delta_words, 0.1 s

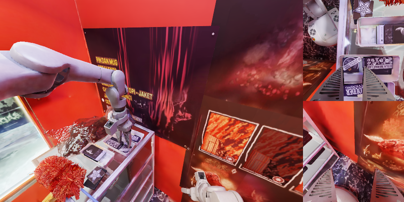R 250 857 381, -1 88 48, 100 2 -1, 119. L -163 577 503, -1 100 0, -88 -1 47, 57. Base. Camera 644, 0 50 87, 100 0 0

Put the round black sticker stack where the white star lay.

R right 0 close 1 L right 3 up 1 away 1 tipaway 0 open 2 B500500500
